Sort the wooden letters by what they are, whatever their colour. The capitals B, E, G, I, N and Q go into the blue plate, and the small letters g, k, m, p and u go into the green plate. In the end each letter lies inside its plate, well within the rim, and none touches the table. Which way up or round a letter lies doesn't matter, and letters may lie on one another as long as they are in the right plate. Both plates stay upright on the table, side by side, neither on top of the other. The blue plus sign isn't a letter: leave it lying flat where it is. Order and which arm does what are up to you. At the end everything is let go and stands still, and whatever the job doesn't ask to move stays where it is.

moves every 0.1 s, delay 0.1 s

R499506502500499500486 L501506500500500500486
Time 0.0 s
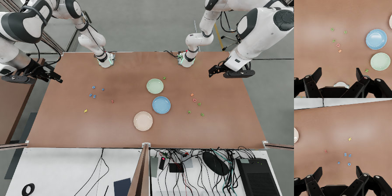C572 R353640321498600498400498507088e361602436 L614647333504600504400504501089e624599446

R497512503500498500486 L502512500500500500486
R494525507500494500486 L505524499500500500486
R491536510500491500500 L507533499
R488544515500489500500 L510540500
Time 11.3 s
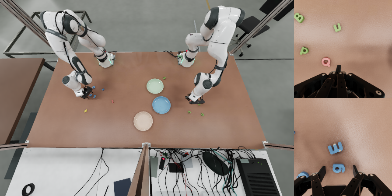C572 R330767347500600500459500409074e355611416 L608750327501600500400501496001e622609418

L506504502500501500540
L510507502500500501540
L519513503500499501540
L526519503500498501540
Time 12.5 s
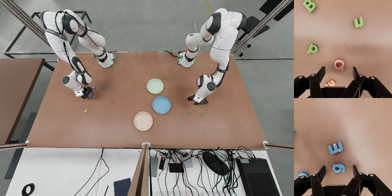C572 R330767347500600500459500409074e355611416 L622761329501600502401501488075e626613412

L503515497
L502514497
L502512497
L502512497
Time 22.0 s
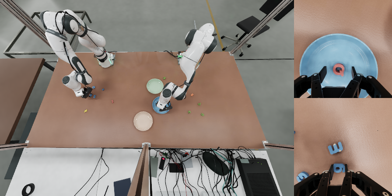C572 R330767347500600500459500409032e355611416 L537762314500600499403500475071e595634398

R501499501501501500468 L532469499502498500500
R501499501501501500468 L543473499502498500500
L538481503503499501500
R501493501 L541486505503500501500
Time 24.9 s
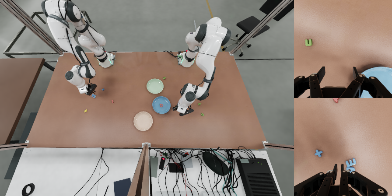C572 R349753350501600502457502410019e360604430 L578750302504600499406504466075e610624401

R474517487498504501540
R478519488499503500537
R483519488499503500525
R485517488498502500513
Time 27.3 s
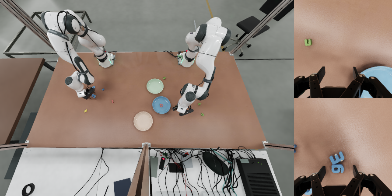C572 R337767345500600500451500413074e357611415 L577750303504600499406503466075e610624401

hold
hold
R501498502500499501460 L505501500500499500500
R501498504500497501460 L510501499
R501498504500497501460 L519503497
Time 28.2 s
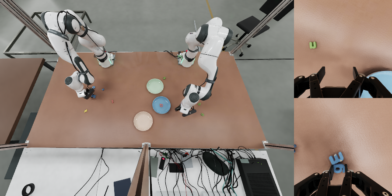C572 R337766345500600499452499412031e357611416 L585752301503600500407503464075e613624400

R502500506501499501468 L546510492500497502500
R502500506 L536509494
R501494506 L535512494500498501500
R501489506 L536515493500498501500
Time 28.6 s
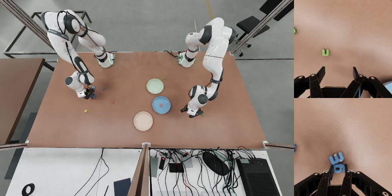C572 R337766345500600499453499412031e357611416 L598754299501600500408501462075e617625399

R501487506 L529514493
R505475507 L528518492500498501500
R509464507 L527521492
R521459509 L520522493
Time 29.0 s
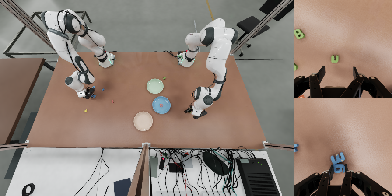C572 R338765345499600500455500411031e358610417 L608757298500600500408500460075e621626397

R532458511 L514521493
R536463513 L508519493
R540470515 L503516493
R542476515 L502513493
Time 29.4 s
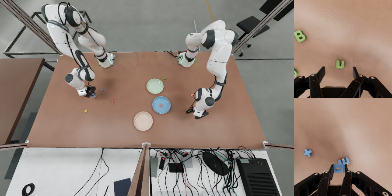C572 R346756346499600500455500411031e360606425 L612762298500600500409500459075e623628395

R542481514 L501511493
R544484514500502500490 L501510492
R544486513 L502509492
R543487513 L502508492
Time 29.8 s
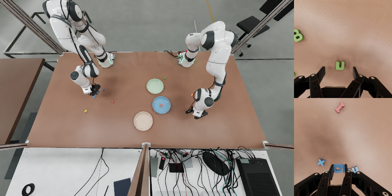C572 R360752349500600500455500410031e363603431 L612765298500600500409500459075e623629394

R543489512 L502507492
R543490512 L502505492
R542490512500501500490 L502504492
R543491512 L502504492
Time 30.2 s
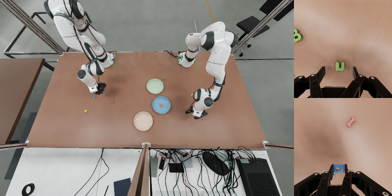C572 R374751352500600500456500410031e366602434 L612766298500600500409500459075e622630394

R543491512 L501504493
R542491511 L501504496
R542491511 L500502498
R543491511
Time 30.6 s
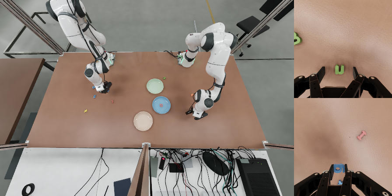C572 R388752355500600501457501410031e369602435 L613767296500600500409500459075e623631393

R542491510
R543491508 L499498501
R544491507 L499498502
R543491504499502501490 L499499502
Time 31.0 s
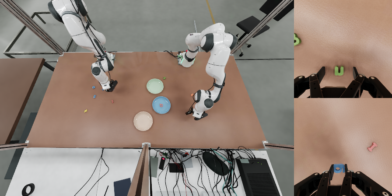C572 R402751359501600501457501410031e372602436 L613767296500600500409500460075e622632392

R544491503 L500499502
R545493502 L500499502
R545494502 L501499502
R546497501501502501490 L500499502
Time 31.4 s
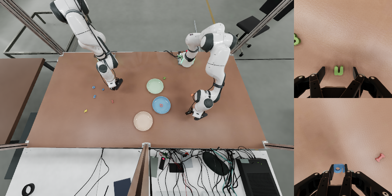C572 R415750362501600499457500409031e374603436 L613767296500600500408500460075e622632392

R547499501 L500499502
R547500500 L500498502
R548500500 L500498502
R549500500501502501490 L500498501
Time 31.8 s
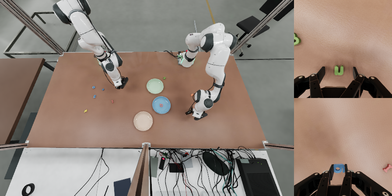C572 R428749365501600500458500409031e378603435 L613767296500600500408500460075e622632392

R548500500 L500498501
R549499500 L500498501
R550499500 L500498501
R549499500500502501490 L500498501
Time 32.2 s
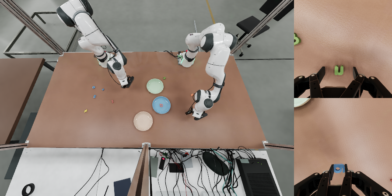C572 R442749368501600500459500409031e382605433 L613767296500600500408500460075e622632393

R550500500 L500498501
R550500501
R549500501
R550500500501502501490
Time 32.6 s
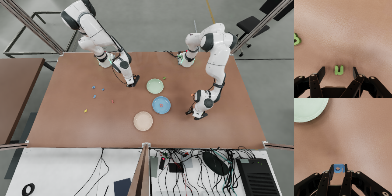C572 R456749370501600500459500409031e387608430 L613767296500600500408500460075e622632393

R551500500
R550500500
R551501500
R552501500
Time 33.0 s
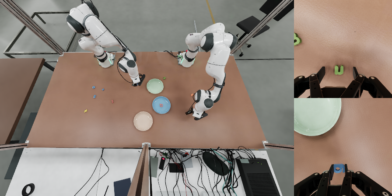C572 R470749373501600500460500408031e393611427 L613767296500600500408500460075e622632393

R551501500
R551503500500502501490
R552504500
R550505500
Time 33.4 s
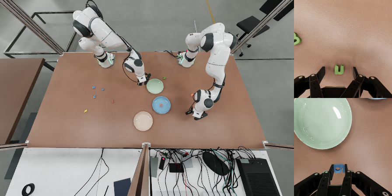C572 R484750375501600500461500408031e399616425 L613767296500600500408500460075e622631393

R551507500
R552509500
R550511499
R544516498
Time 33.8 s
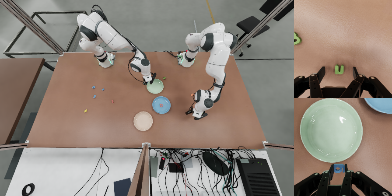C572 R497752378501600500461500408031e406622422 L613767296500600500408500460075e622631393

R537520496
R529520494
R523518493
R518514492499503501490
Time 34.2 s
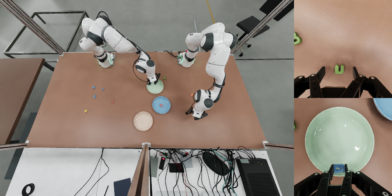C572 R507758380501600501461501408031e413629420 L613767296500600500408500460075e622631393

R515509492499503501490
R511507492499503501490
R508506491499503501490
R505507491499503501490
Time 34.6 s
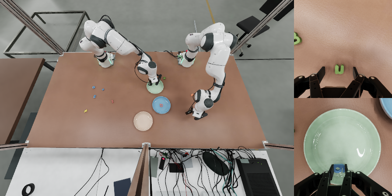C572 R510762380501600501462502408031e416633419 L613767296500600500408500460075e622631393

R504508491499503501490
R504508492499503501490
R505506492498503501490
R506503492498503501490
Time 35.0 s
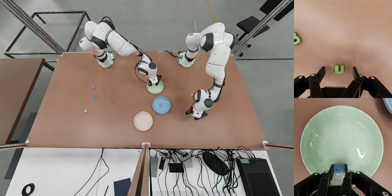C572 R510765380500600502462502408031e417635418 L613767296500600500408500460075e622631393

R506500492498503500490
R506499492498503500490
R505498491498503500490
R505498491498503500490
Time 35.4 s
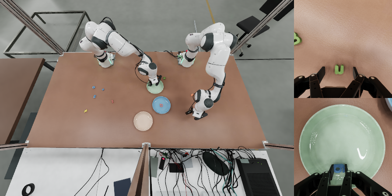C572 R510765380500600501462501408031e417636418 L613767296500600500408500460075e622631393

R505499493499503500490
R503500496
R501501498
hold
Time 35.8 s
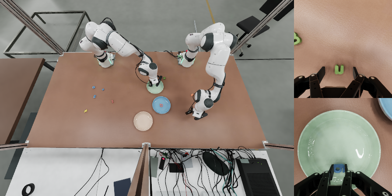C572 R512765378500600500459500409031e418636418 L613767296500600500409500460075e622631393

hold
hold
hold
hold
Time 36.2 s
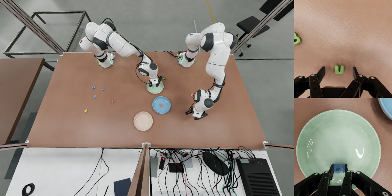C572 R512765378500600500459500409031e418637418 L613767296500600500409500460075e622631393

R499493501500500500540 L500501500500499500460
R499487501500500500540 L500501500500499500460
R494475500500501500540 L500501500500499500460
R489465499500502500534 L500500500500500500460
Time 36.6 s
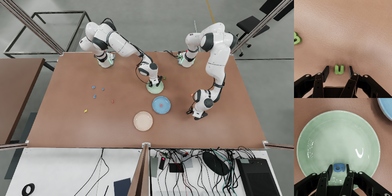C572 R512764378500600500459500409046e417636418 L613767296500600500409500459048e622631393

R475463498500504500522 L500500499500500500460
R462465497501506500511 L500500499500500500467
R453472498502507500500 L500500499500500500478
R445480499502508499500 L500500499500500500478
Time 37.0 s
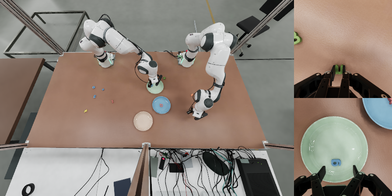C572 R509755375499600498456498410074e414631420 L613767296500600500409500459022e622631393

R442484501503509499500 L500500499500500500478
R444488502503509498500
R444490502502509497500 L500496499
R444491502501510497500 L500492499
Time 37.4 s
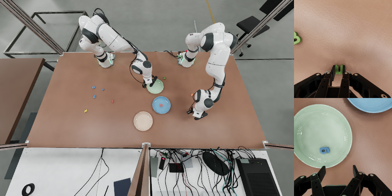C572 R495752371497600499449498414074e407623421 L613767296500600500409500459022e622631393

R446492502501510497500 L500489499
R445493502501510497500 L498482501
R446493502501511497500 L497477504
R447494502501511497500 L495474507
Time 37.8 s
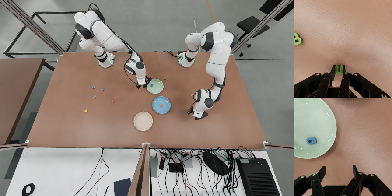C572 R480751368497600499442498419074e400618423 L612764295500600499409499459022e622630394

R446494501501511497500 L489473514
R446495501501512497500 L482473520
R448495501501511497500 L478475524
R448495501500512497500 L473478529
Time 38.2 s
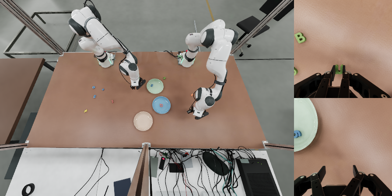C572 R466751366497600500433498425074e394613425 L609757297500600498409499459022e621626397

R448495501500512496500 L470481532
R449494501500512496500 L470484532
R448494501500512497500 L468487533
R447494500499512497500 L467489533502499500490
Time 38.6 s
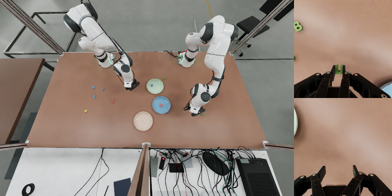C572 R452751363497600501425498434074e388610427 L600752303500600499409500459022e618621402

R450494500499512497500 L468491531
R449495501499512496500 L468492530
R449495501499513496500 L468493530
R450495501499512497500 L469494529
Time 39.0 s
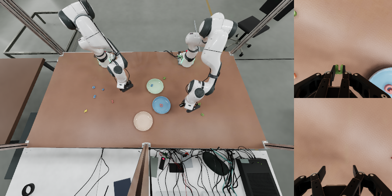C572 R438750360497600501418498443074e383607429 L589751312500600501409500458022e615618407

R450495500499512497500 L468495528
R450495500499512497500 L468495528
R452495500499512496500 L469495527499500500490
R451495500499512496500 L469495527
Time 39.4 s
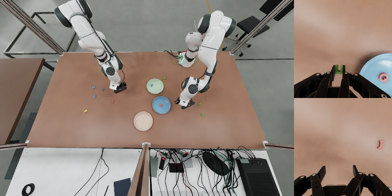C572 R424750357497600501412498453074e379605430 L579750320499600501410500457022e612615410

R451495500499512497500 L469495527
R452495501499511497500 L470495527
R452495500498511497500 L469495527499500499490
R452495500498511496500 L469495527
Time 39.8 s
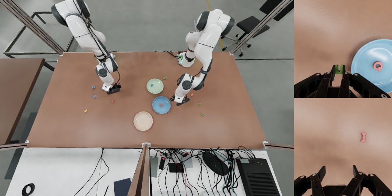C572 R410750354497600502406497465074e375604431 L568750327499600501410500456022e610614413

R454495501498510496500 L470495525
R453495501498510496500 L470496525
R453495500498509497500 L470496525
R454495500498509497500 L471496524499500499490
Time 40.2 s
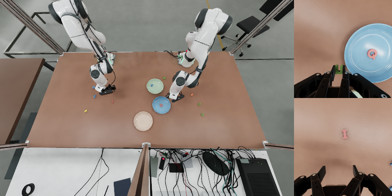C572 R396750351497600502403497477074e372604432 L558750335499600502410500456022e607613416

R454496500498509497500 L471496524
R453496499498509496500 L470496524
R455497500498508496500 L471496523
R455498499498508496500 L470497523498501498490
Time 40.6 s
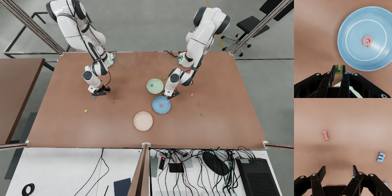C572 R381750348497600502401497487074e368603432 L547751343498600503411500455022e604612418

R455499499498508497500 L470498523497501498490
R457500499498507497500 L471499522497501498490
R457503497498507497500 L470501522498501498490
R457506495498507497500 L470504522
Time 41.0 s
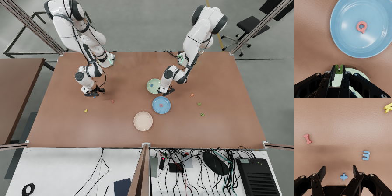C572 R367750347497600502400497497074e365603431 L537751351499600502411500454022e601612420

R458509494498506497500 L471506520498502499490
R458516492498506497500 L472512518498502499490
R460521490498506498500 L473517515
R463523490498505498500 L475520512
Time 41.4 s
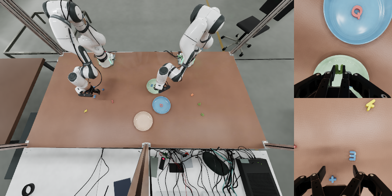C572 R354751346498600501400498505074e363604429 L528751359499600502411500454022e598613422

R475519492499503498500 L482517506
R483520493 L486518501
R489520494498501498500 L489517497
R491520495 L490517495
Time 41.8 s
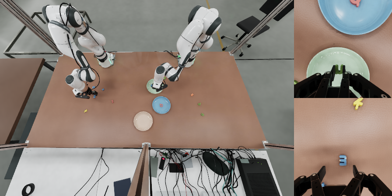C572 R346757344498600502401498510074e362607423 L524756363499600502411500454022e595614421

R491519497498501498500 L490516495
R493514498 L490513495
R495512498 L491512494
R497511498 L492512493
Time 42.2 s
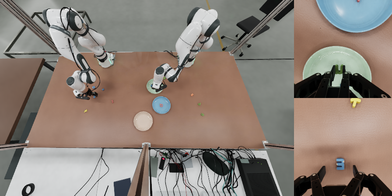C572 R344762343498600502401498512074e362609419 L523759364499600502411500454022e593616420

R498511498498499498500 L493512492
R499511499498499498500 L493512492
R499511499498499498500 L493512492
R499510499498499498500 L494512491
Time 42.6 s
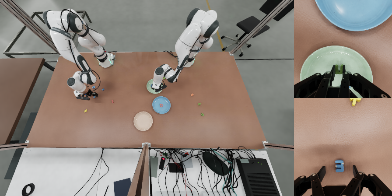C572 R344764343498600502401498512074e362610417 L523761365499600502411500454022e592617419

R499508499498499498500 L494510491
R498506499498499498500 L494508491
R498504499498499498500 L494506492
R499502499498499498500 L494505492
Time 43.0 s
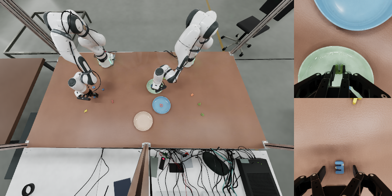C572 R344766343498600502401498512074e362611415 L523763364499600502411500454022e592618418

R499502499498499498500 L494504493
R499502500498499498500 L496504496
R499502501498499498500 L498502498
R499502502
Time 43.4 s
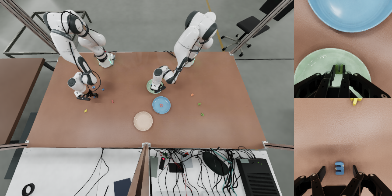C572 R344766342499600501401499512074e361611415 L521764362499600500411500455022e591619416

R500501503
R501500503 L501498501
R502500503 L501498502
R502499503 L501498502
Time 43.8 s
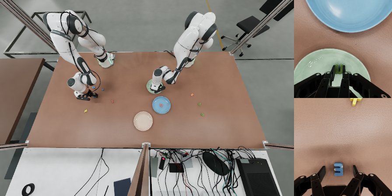C572 R343766342500600500401500512074e361612414 L521764362499600500411500455022e590620416

R501499503 L501498502
R500498502 L501498502
R500498501 L501498502
R500498500 L501498502
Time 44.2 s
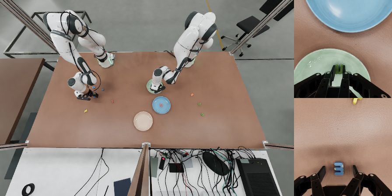C572 R344767343500600500401500512074e361612414 L521764362499600500411500455022e590620416

R500497500 L502498501
R500497500 L502498501
R500498500 L502498501
R500497500500501500460 L502494501500499499540
R501497500500501500460 L502489501500499499540
R501497501500501500460 L502481500500500500540
R500498501500501500460 L503475499500500500540
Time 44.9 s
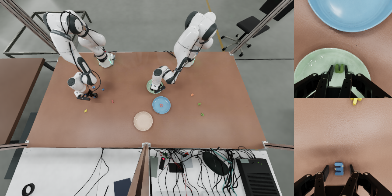C572 R344766342500600500401500512051e361612415 L521764362500600501411500455040e591619417

R500499502500501500460 L511471499500499500528
R500500502500501500468 L519470498500499500514
R500500502500501500478 L532473498501498501500
R500500501500501500478 L543477498501497501500
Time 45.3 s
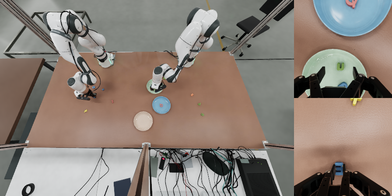C572 R344766342500600500401500512022e361611415 L523756361501600499411501454075e594616420

R500500501500501500478 L537485501
R500494500 L539489503502499502500
R500488500 L540491503502499503500
R500488500 L531493504502499503500
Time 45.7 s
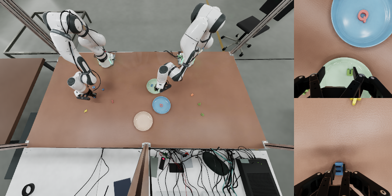C572 R344766343500600500401500512022e361611416 L535751359503600499413502451075e600611423

R505479502 L535493501501498503500
R510471504 L538493499501498504500
R511474505 L530495499501499504500
R521474507 L531495499500499504500
